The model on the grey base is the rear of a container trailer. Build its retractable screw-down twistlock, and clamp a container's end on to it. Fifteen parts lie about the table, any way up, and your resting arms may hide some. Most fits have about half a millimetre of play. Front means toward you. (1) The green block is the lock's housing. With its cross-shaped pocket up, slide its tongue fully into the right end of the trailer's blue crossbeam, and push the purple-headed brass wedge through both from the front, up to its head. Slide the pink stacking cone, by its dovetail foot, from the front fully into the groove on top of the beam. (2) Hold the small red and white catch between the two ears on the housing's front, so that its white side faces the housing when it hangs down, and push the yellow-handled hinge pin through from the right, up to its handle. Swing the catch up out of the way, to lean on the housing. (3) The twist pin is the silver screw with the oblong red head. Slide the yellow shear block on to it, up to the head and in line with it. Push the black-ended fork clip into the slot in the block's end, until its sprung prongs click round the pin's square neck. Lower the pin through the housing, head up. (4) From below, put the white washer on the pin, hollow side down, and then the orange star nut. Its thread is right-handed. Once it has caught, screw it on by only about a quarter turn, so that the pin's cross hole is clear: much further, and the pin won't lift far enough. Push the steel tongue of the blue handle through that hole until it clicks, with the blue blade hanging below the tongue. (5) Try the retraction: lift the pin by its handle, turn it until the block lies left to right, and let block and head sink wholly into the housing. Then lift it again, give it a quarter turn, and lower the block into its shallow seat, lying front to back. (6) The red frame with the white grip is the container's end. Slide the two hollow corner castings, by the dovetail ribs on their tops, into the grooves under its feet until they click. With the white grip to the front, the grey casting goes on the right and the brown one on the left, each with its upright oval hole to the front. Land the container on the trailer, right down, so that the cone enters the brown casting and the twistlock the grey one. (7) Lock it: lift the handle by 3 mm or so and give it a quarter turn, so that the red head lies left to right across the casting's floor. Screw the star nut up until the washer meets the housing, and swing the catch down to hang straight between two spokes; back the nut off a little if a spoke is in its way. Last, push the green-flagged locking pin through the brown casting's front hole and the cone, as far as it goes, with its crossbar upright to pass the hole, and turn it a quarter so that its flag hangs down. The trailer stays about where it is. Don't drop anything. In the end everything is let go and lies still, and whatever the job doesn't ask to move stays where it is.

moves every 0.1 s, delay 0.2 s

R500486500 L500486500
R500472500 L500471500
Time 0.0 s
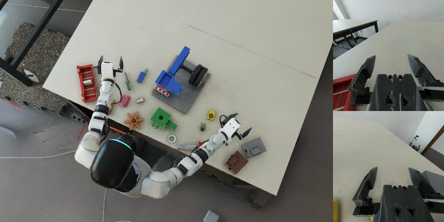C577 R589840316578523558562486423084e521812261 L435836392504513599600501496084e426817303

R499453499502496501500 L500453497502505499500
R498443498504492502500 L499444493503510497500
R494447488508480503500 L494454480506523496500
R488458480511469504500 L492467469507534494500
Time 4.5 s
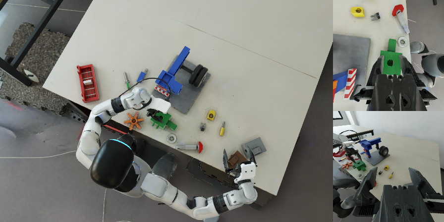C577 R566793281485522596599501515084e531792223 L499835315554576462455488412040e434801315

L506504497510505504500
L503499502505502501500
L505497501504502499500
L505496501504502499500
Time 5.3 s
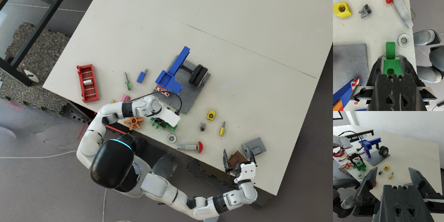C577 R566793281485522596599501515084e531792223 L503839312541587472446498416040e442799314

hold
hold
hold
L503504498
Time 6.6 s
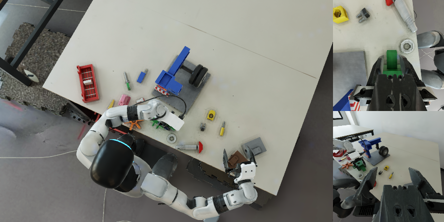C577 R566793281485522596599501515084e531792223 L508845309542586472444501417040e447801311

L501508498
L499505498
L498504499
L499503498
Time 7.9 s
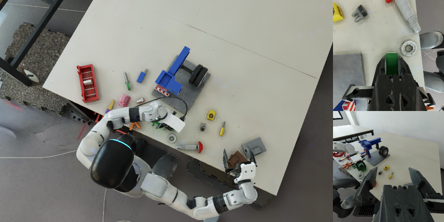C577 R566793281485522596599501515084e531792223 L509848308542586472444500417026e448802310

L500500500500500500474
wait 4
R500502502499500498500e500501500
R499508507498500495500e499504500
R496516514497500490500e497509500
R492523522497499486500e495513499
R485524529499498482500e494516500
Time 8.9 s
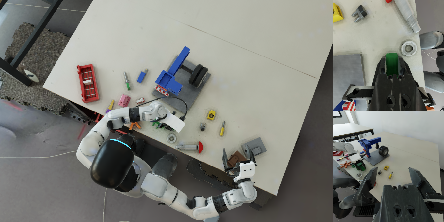C577 R566794282486523596599498515084e531793223 L509848308542586472444500417026e448802310

R476521536503496479500e492519500
R464515540508493478500e490521500
R453505541514491479500e489520501
R443494538520490482500e488520501
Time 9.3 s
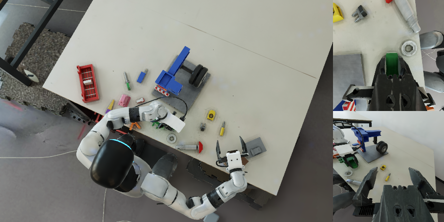C577 R560802292488524596596478517084e528799223 L509848308542586472444500417026e448802310

R435483533525489486500e487520501
R432473525528489490500e487518502
R435467515528489494500e488516502
R443466505526491498500e489513502
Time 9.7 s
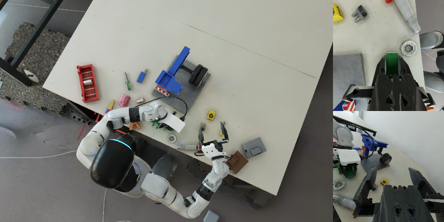C577 R538798306479499598586453518084e524807224 L509848308542586472444500417026e448802310

R455470500522493500500e491510501
R470480498515495501500e494507501
R485490498507497500500e497504501
R494497499
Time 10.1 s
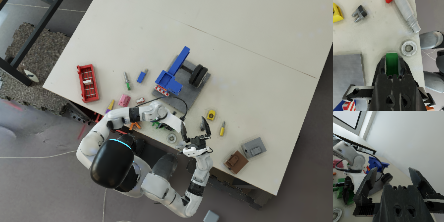C577 R523788308471476593585449513084e521810224 L509848308542586472444500417026e448802310

R497499500
hold
hold
hold
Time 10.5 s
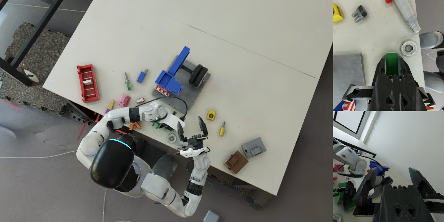C577 R521787307469472591585448512084e520811224 L509848308542586472444500417026e448802310

hold
R497500502501500501500e499502502
R492502505504499504500e498504504
R484503508507498507500e497507507
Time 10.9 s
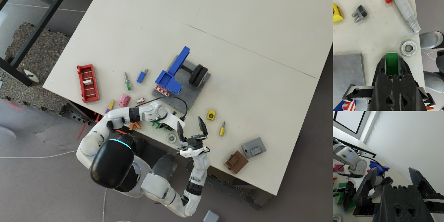C577 R520787307470472591585448512084e520812225 L509848308542586472444500417026e448802310

R475504510509496511500e495510510
R466504510511494513500e493511512
R460502507512493515500e493512514
R458500503511492516500e493511513
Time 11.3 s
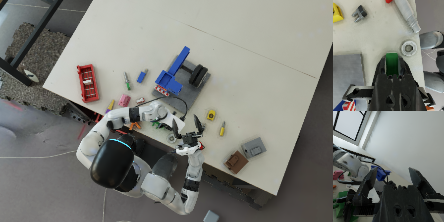C577 R513787311471459586590457510084e518814227 L509848308542586472444500417026e448802310

R460499499510491516500e493509512
R466498497508492514500e494507511
R476499497505494509500e496505507
R487500498503496505500e497503504
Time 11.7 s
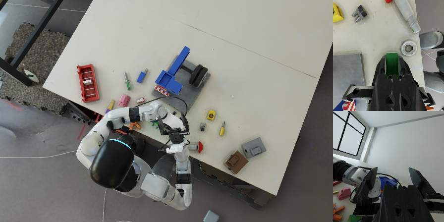C577 R501787311474443578596473513084e516817231 L509848308542586472444500417026e448802310

R494500499
R497500500
R497500500
R497500500
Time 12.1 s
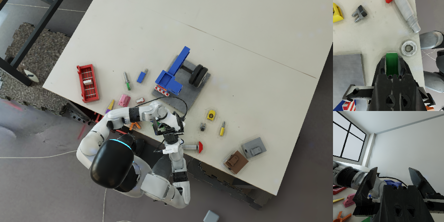C577 R498787311474440576596476514084e515818233 L509848308542586472444500417026e448802310

R498500499
hold
hold
hold
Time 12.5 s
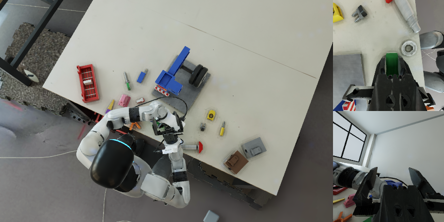C577 R497787311474440576596477515084e515819233 L509848308542586472444500417026e448802310

R500499500500500500477 L500493500
R500499500500500500477 L500485500
R500500500500500500488 L499475502495498497490
L500467506489495492490
L500459511482493482490
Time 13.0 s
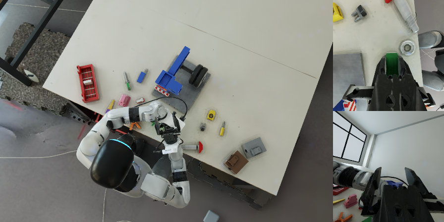C577 R497786311474440575596477515062e515819233 L508846308541587472444499417026e447802310

L500454513477493473490
L498449515478494464490
L499443515482494459490
L497439518487492456490
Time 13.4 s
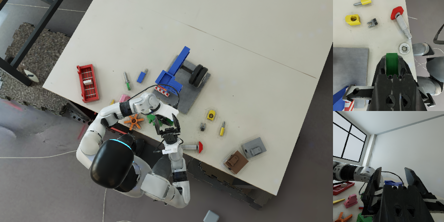C577 R497787311474440575596477515062e515819233 L506836312559570460452491413026e439803312

L494436521490490455490
L490436525492486456490
L486435526493483457490
L481435527492480459490
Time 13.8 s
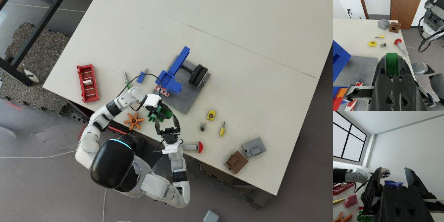C577 R497787311474440576596477515062e515819233 L504820318587527459459495409026e429811309

L477434526491479459490
L473435527488478461490
L469436527486478462490
L464437527484479464490
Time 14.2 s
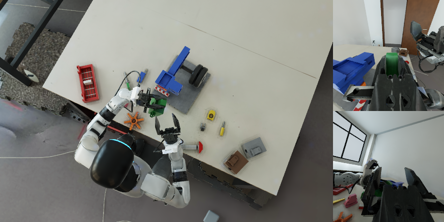C577 R497787311474440576596477515062e515819233 L499802327597480483482496402026e425818301

L461439525482481465490
L462446521482485469490
L466454517483489472490
R492509505 L479471508490494483490
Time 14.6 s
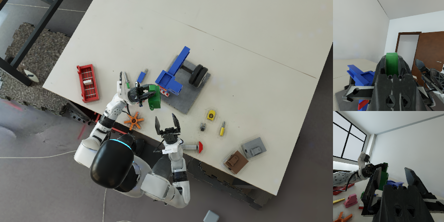C577 R497787311474440576596477515062e515819233 L486780338577440520505474404026e428823293

R484518510501500499500 L490485501497498492490
R476527514501499497500 L497494497
R472531514501499495500 L499496496
R480522509500499496500 L499496495
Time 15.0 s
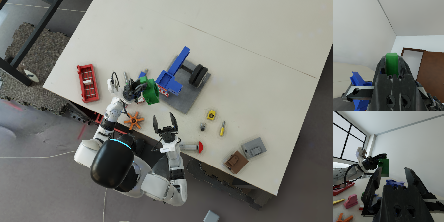C577 R494790313474439575596477515062e512821235 L481774342567432531507464407026e430824291

R489511503 L500496495
R496503500 L500496496
R498500500 L501498497
L501498498
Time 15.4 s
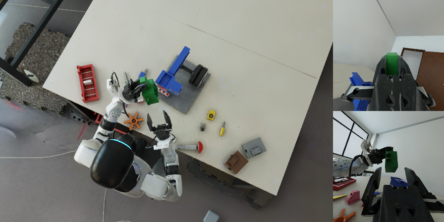C577 R489797316471440574595473515062e508823239 L480773341566432530506464407026e430824291

hold
hold
hold
hold
